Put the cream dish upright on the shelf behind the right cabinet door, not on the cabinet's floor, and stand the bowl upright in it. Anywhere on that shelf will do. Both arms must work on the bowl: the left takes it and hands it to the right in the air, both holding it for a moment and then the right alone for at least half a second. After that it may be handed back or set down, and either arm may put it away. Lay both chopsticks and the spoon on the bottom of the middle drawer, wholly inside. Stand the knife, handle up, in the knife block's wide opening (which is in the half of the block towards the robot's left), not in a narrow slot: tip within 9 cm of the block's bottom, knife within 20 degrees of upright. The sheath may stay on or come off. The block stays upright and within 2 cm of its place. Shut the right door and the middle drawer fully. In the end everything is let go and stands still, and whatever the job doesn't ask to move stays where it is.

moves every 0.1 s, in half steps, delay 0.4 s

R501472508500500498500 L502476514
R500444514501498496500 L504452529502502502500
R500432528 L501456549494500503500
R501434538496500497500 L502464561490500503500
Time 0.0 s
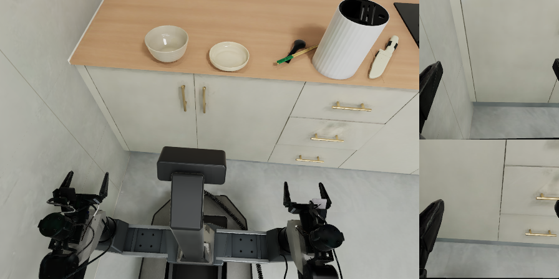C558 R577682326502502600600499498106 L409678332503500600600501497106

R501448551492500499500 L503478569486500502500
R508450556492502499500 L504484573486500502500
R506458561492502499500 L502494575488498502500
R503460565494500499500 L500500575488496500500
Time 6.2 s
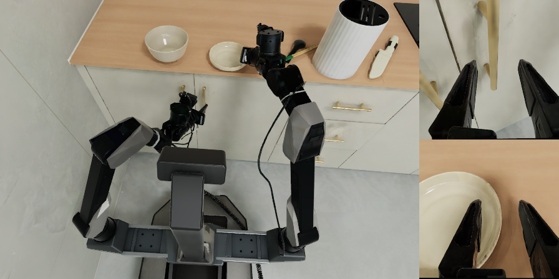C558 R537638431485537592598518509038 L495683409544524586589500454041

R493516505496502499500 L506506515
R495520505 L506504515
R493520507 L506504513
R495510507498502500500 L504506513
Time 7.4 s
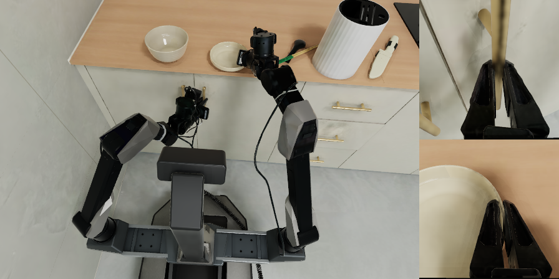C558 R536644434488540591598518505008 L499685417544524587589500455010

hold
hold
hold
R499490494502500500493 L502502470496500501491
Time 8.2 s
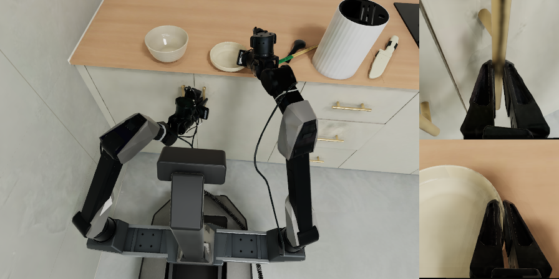C558 R536644434488540591598518505008 L499685416544524586589499454010

R507420479520500505493 L517500420489500507490
R506436483516500504493 L521500418489500507490
R505462491510502503493 L525498419489500507490
R505474495508502503493 L529500419489500507490
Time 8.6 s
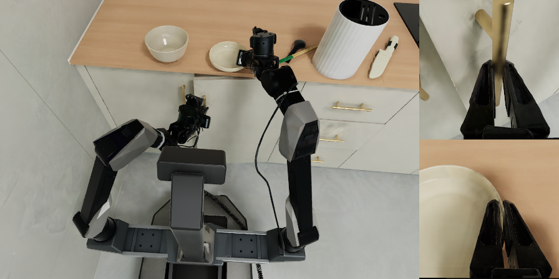C558 R535642432488539591598517505008 L499685406542530586590499456010

R503476496508500503493 L533498422489500507491
R503476494506500503493 L537500422489502507490
R505478495 L539500421489504505490
R505484497 L528498447494504503490
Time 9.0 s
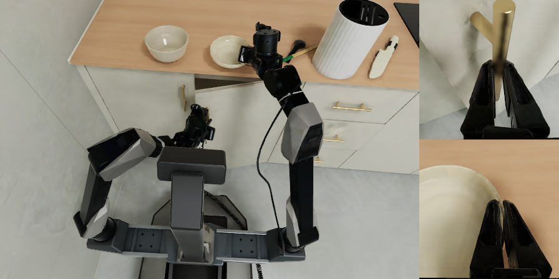C558 R536635430488534593598518506008 L503686390538539584591499459010

R502482498 L529498453495504503490
R502482498 L526500457494500503490
R502490498 L528500455494500503490
R502492500 L521498469
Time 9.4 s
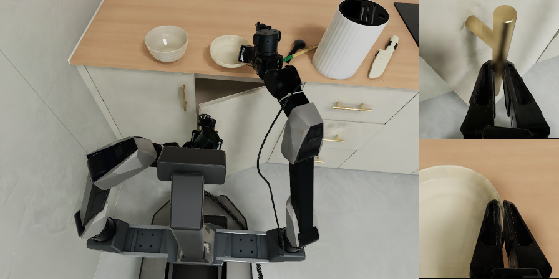C558 R536635430488533593598518506008 L508686378535546581592499461010

L518498472498502502491
L517498476
R498506502 L518498474498502502490
R498506502 L517498476
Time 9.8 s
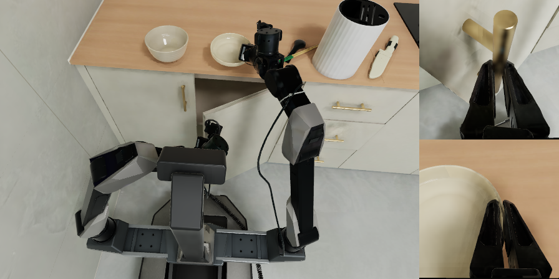C558 R536633429488532594598518507008 L512686370534551579592499461010

R500504500 L517498478498502502491
L515498478
L515498478498502502491
L515498480
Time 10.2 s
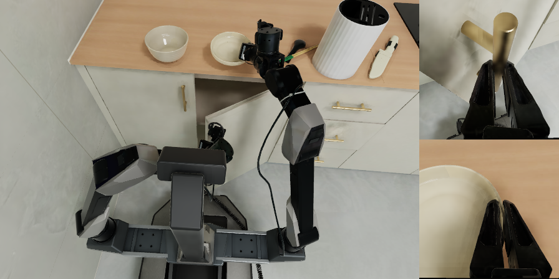C558 R536632429488531594598519507008 L514686367533552578592499461010

L512498484
L510498487500502500514
L507498491500502500514
L505498493500502500511
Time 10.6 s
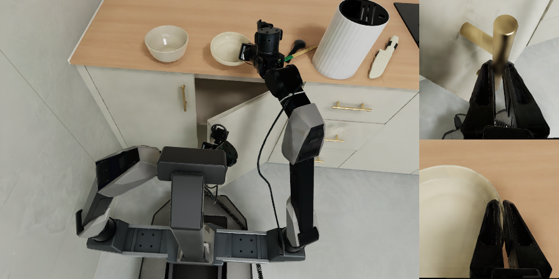C558 R536632429488531594598519507008 L516686364533554577592499462010

L503500496
L503500496
L503498496
hold
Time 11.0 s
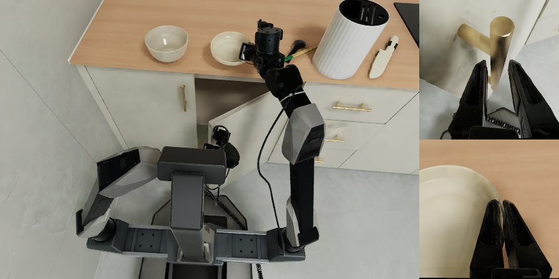C558 R536632429488531594598519507008 L517686363533555577592499461023

hold
hold
hold
hold
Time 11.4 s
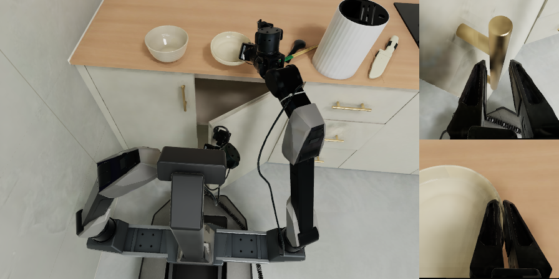C558 R536632429488531594598519507008 L517686362533555577592499460023

L491498481500500500514
L479496459500500500514
L481490459497516504507
L486482472493530507500
L489482488491532507500
L490484499493532507500
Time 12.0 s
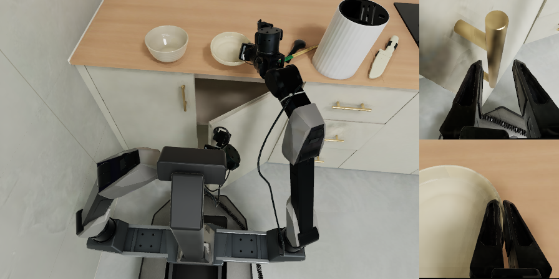C558 R536632429488531594598519507008 L517686360533555577592499461033

R487500490500494500493 L490488501495532507500
R472498480498486500493 L490486501497532508500
R465496473496484497493 L486478500497532508500
R466494471498484498493 L482474500499532508500
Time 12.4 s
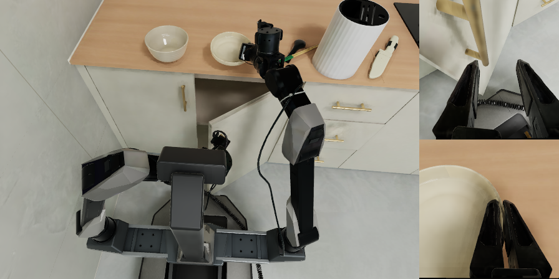C558 R536632429488531594598519507008 L516684353545561565581503441037

R466496471498484498493 L472458496501530504500
R468498471498484500493 L465446493504528503500
R466498471498482500493 L459436492506522499500
R468500471498484498493 L458434494507514495500
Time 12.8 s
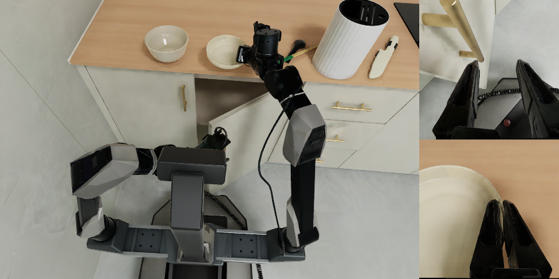C558 R531632426480533592597519514008 L515683351556566550562506422037

R468498471498484498493 L458432494507510493500
R466498471498482498493 L457434492507508493500
R468502469496484497493 L456432494509506491500
R468506469496484497493 L456432494510506489500
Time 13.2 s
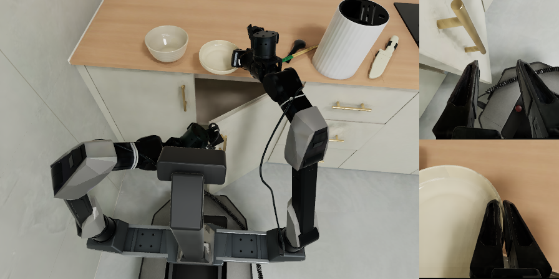C558 R525632421469534589595519525008 L509674349563567540545510411037

R468506469496484497493 L456432496510504489500
R468504469498484498493 L456434498509502491500
R468504469498484498493 L456434498509504491500
R468504469498482498493 L456432500510504489500
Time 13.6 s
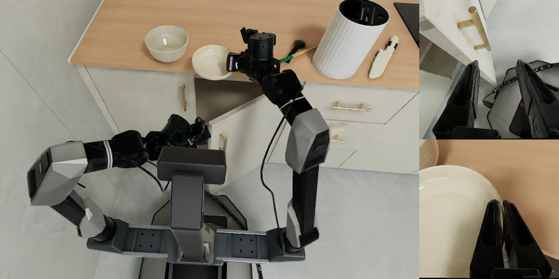C558 R518632416460535584592519536008 L501662346568563538539513409037

R470504470498482498493 L455432504512504489500
R470506470496484497493 L457432504512504489500
R468506467497484495493 L458432510512506488500
R468506467499484496493 L460432515514510488500
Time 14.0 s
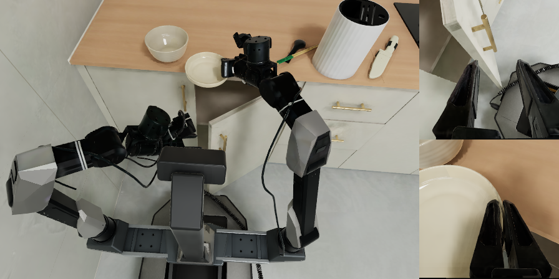C558 R512633410451537579587519545008 L493651345572557539536517408037

R468504469498484498493 L460434525514514490500
R470504470498484498493 L465436532514518490500
R483504479498490498493 L476458529509508493500
R484506482498490498493 L489476537508510497500
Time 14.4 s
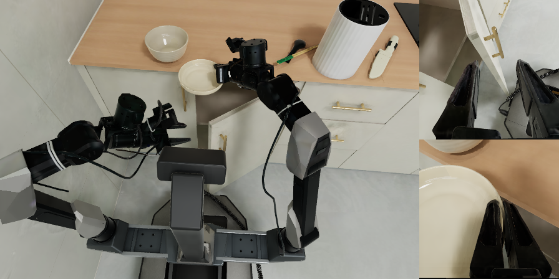C558 R507634405444539573582519553008 L487640345578550538532521408037

R483508479498490498493 L499482538508520497500
R479510479496490497493 L498482546507514495500
R482506481498490498493 L503494535505508497500
R488504486498492498493 L509502523502504498500
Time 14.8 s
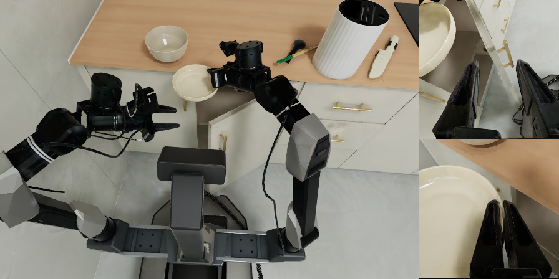C558 R501634400437540567577519561008 L481628349586541531520528406037

R489502490500494498493 L512506518502504500500
R491504491 L512504516
R491502491500496498493 L510502514502502498500
R491502491498494498493 L511502512502504498500
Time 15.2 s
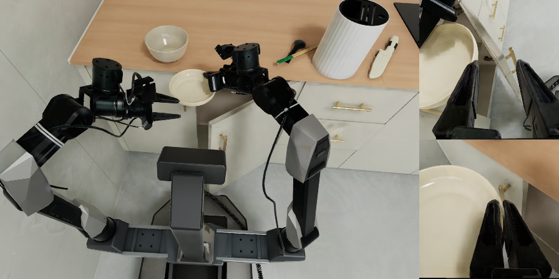C558 R498635396433541562573519566008 L482626355589538523511532406037

R491504491498494498493 L509502511502504498500
R491498495 L509502511
R494492497 L503500506
R496492499
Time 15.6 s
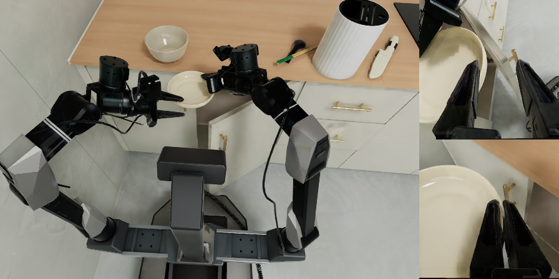C558 R497636395432542560571519567008 L485627357590538521508532406037

R498492500
R498492500 L498498502
R498492500 L498498502
R498492500
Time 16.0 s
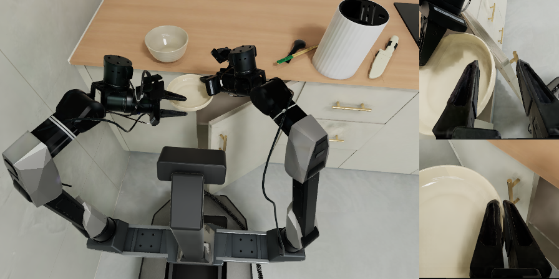C558 R496637394431544558570519568008 L486628358590538520507533406037

R498496500
hold
hold
hold
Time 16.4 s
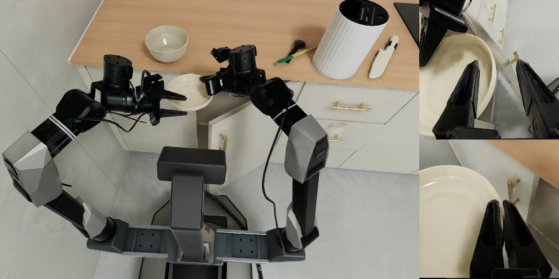C558 R495637393431543559570519569008 L486627358591537520507533406037

L507510507
L514522514
L511520508
L513524508
L513522508500502500500
L515524506
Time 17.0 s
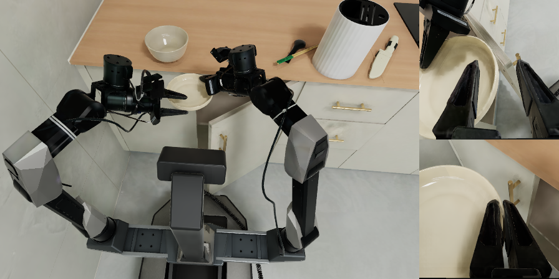C558 R495636393431543558570519569008 L487627359591536521508535407037

L510520503
L510514501
L510514501
L512518502
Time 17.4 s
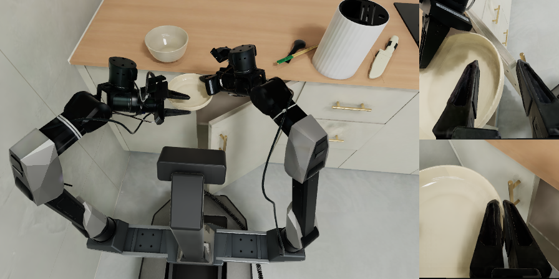C558 R495636393431543558570519569008 L489630361591536521508535407037

L514520502
L512518502
L508512501496500501463
L506508501496500501463
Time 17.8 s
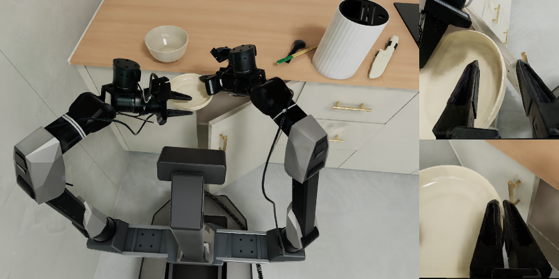C558 R495636393431543558570519569008 L490632362591535521508535407037

L504506499498500500479
L502502502500498500492
L501496504502498500492
L501498504502498500492
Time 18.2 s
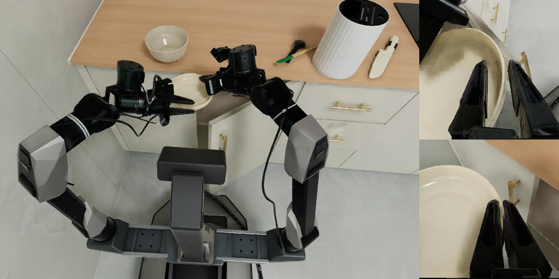C558 R495636393431543559570518569008 L491635363591536519507533406015

L499498504
L499498504
hold
hold
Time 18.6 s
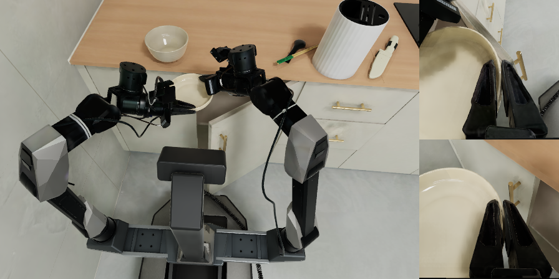C558 R495636393431542558570518569008 L492636362591537518506532405008

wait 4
R500500500500500500530
R500500500500500500530
R500504500502498498521 L501498494500504498494
R500506500 L502496486500506498494
R500506500 L501496490500504500494
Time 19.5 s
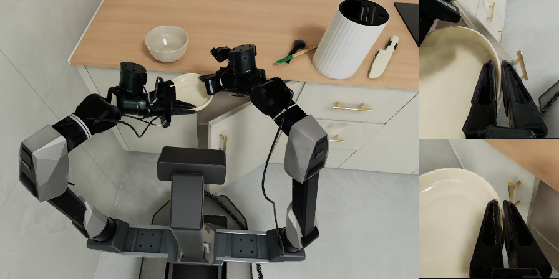C558 R495636394431542559570519569012 L492636363591537519507533406007

R500512500 L501496492
R500512502 L501496494
R509492493 L501496496
R516468486
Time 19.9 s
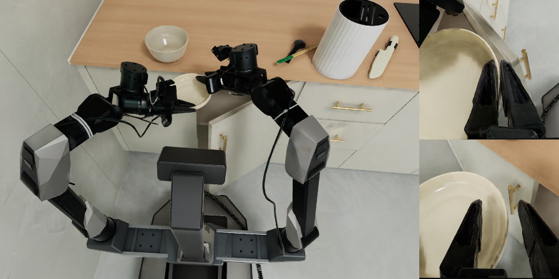C558 R495634393431540560570519569037 L492637364590538520508533406006

R521442483503500505500
R523428483507500507500
R516452490505500505500
R506470499505500505500
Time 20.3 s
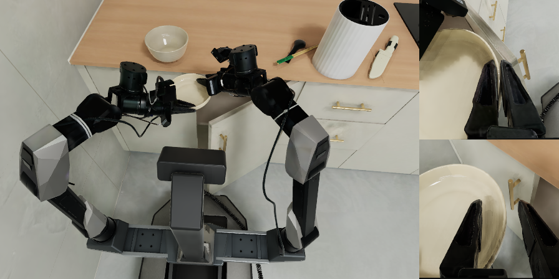C558 R496636392431544558570519569037 L492636363591537520507533406006

R502490502
R502490502
R500488500
R500488500
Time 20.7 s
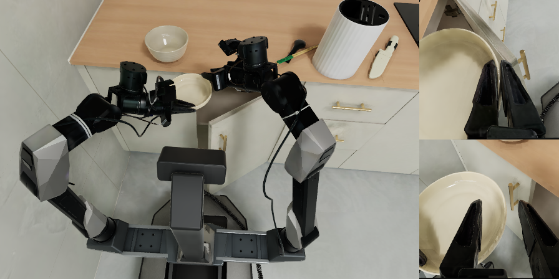C558 R499627389431542559570519569037 L492636363591537520507533406006

R500490500
R500494500
hold
hold
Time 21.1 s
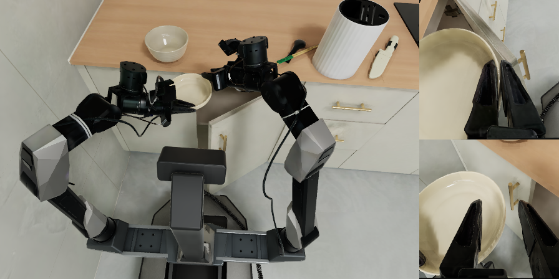C558 R500627389430542559570519569037 L492636363591537520507533406006

R526488489499504504495 L502518512498496500494
R551478479497510508495 L503534525498492500494
R570474477490518511500 L504548533498490502494
R573474484488520514500 L505554535495490503494
R574484494486522516500 L507554535495490503494
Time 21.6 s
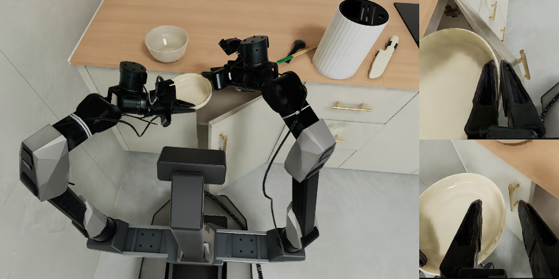C558 R500626389430540559570519569036 L492636363591537520507533406006

R574492502483526518500 L507552533497492504494
R574496506483526518500 L510552532497492504494
R574500506485526518500 L512552532497492504494
R576506508485526518500 L514552530498494502494
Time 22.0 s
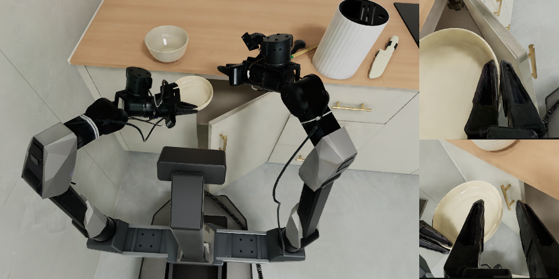C558 R512619387433536565574530560033 L493643368590537524511533406006

R576512508483526518500 L514552530498494502494
R576522508485524518500 L516552529497494504494
R574530508485522518500 L519552525497494504494
R572540506484522514500 L521552523
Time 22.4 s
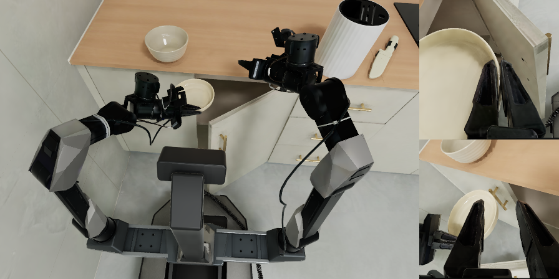C558 R525616388440534572578544544033 L495651373588538527514533407006

R570542506486520512500 L521552523
R566550505488518512500 L521552523497496504494
R564556505488518511500 L521552523
R561562500486516510500 L522550519
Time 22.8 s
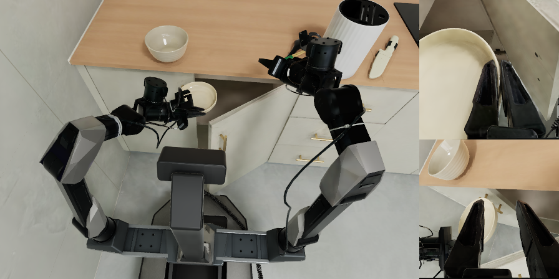C558 R539618390447532579576559527033 L498659378587539530517533407006

R559562500486514510500 L521550521500496502494
R559566500487512508500 L521552521
R557568500487512506500 L523550521
R555572499487514506500 L523550523497496504494
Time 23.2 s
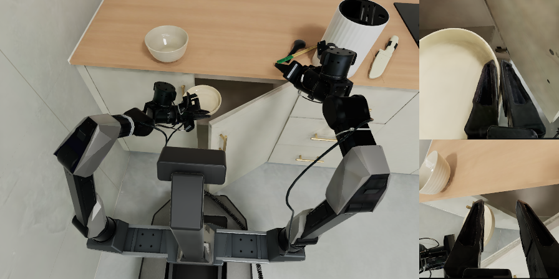C558 R554625392455532583573567513033 L503668383586540531518533407006

R553572497489512509500 L523548525497496504494
R551574497489510509500 L523544523500496500494
R551574497487512506500 L521544525
R549576495487512506500 L521546525500496502494
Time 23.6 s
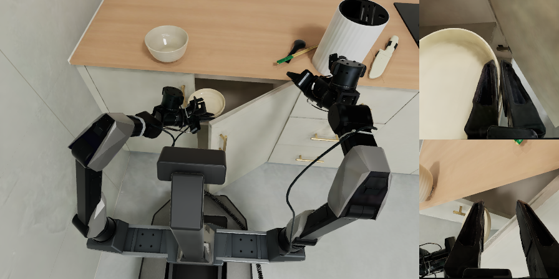C558 R565634393460535585570572503033 L507677387586541532519533408006

R549576495489510509500 L520546527500494502494
R549580495487510508500 L520542529
R547582494487512508500 L518542529500494502494
R545582494487512508500 L516542530500492502494
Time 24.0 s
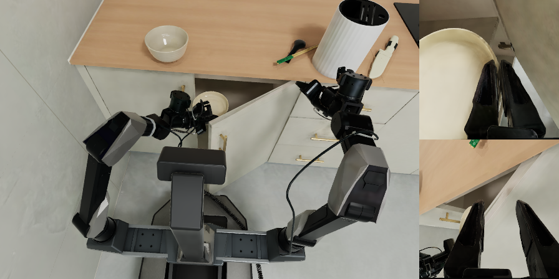C558 R575645393465536586567574496033 L512686391585541533520533408006

R545582494487510508500 L516542530500494500494
R545582494489510509500 L516542532500494500494
R546584492489512509500 L511542536498490502494
R542586490486512510500 L509540538498490500494
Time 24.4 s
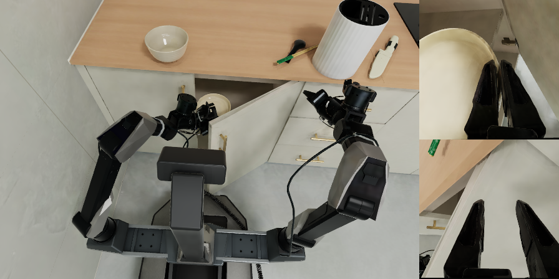C558 R585656393469538587563577488033 L515694397583543536523533409006

R542584490486512512500 L507538537500490500494
R542584490488512512500 L504540541500488500494
R542584490488512512500 L502540541500488500494
R542586488488514512500 L502538543500488500494
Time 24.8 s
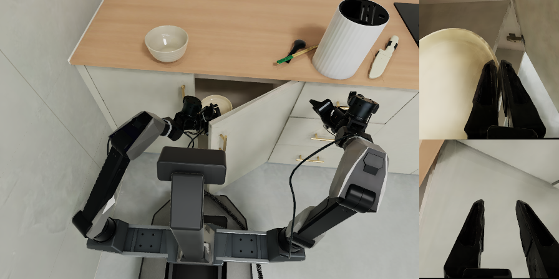C558 R594667393474540588559579482033 L518702402581543539526533409006

R542584488488514512500 L498536546498486500494
R540584485488514514500 L495536548498486500494
R540584485490514515500 L493536548500486502494
R540584485490516515500 L493538548500486502494
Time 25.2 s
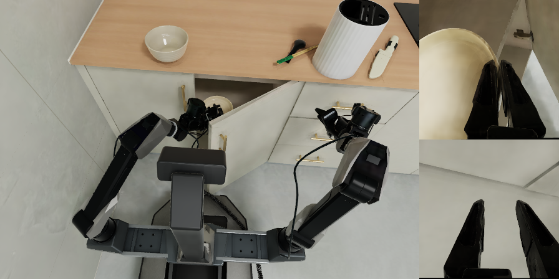C558 R603679393479541589552581474033 L521709409579543544531533411006

R538584485490516517500 L493536548498486500494
R539584483490516517500 L491536549498484500494
R539584483489518519500 L491536549498484500494
R538584485491518519500 L491536549498486500494
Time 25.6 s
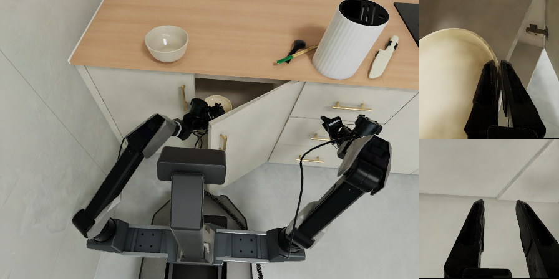C558 R613690392485542589544584468033 L521716416575544549538533413006

R538582485492518517500 L491534549498486500494
R538584485491520519500 L493532550500484500494
R536582485493520519500 L495532550500486500494
R536584487493520519500 L501530538500490500494
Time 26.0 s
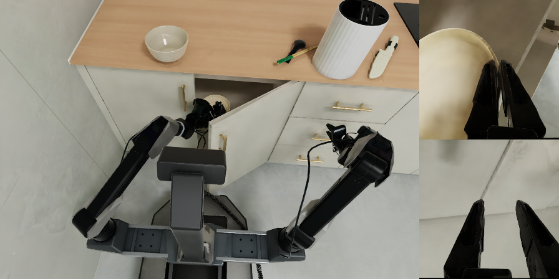C558 R622702392491543590532587462033 L522722424571544555545532416006

R536586489493520519500 L500526532500492500494
R519562491492512513500 L497514520
R517552496494510511500 L494512513
R522542505499512510500 L492512511
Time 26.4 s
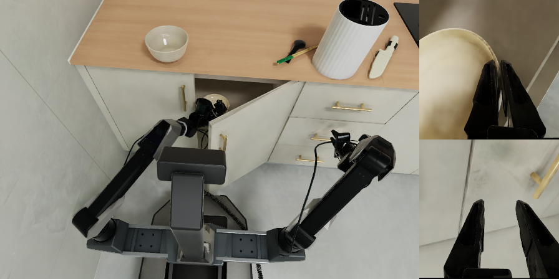C558 R632713391499542591518589459033 L522728432567545559551531420006

R527544506499512508500 L491516509
R516532502499506506500 L491514509
R511524508499506504500 L491510509
R511520512499506504500 L491508509
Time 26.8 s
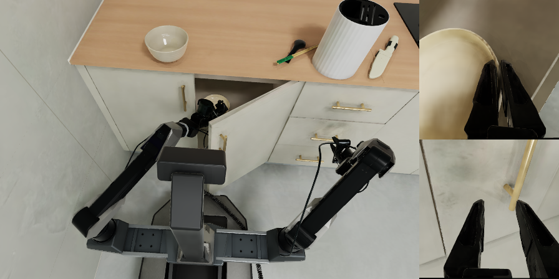C558 R636723391503545589506589455033 L523732435566545560551531420006

R508518513 L491506509
R504518513 L491506509
R504514513500502502500 L491506509
R505514511 L491506509
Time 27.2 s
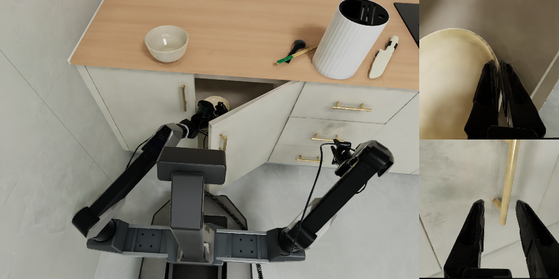C558 R640729392506545589500589455033 L523734435566545560551531420006

R505514511500504502500 L491508509
R505514511 L491510507
R501508506 L489510507498496500526
R500506502 L489510507498496500526
